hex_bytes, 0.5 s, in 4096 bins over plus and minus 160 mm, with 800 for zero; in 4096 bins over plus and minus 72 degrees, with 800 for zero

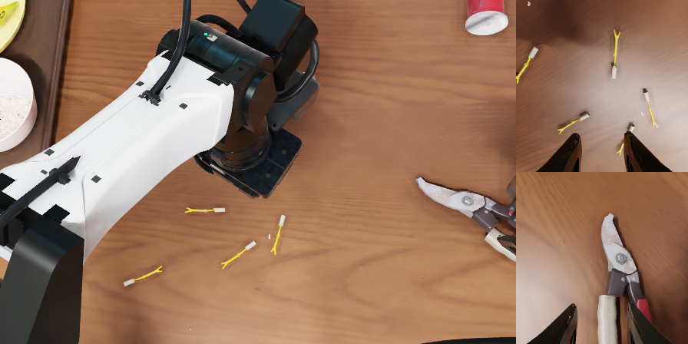R 183 786 234, -54 72 44, 63 0 78, 29. L -87 776 309, -3 100 8, 83 7 -56, 25. Camera 868, -9 93 36, 99 10 0

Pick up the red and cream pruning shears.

8068037FF8008047FDAF680F80C85A7D17B6837BBB
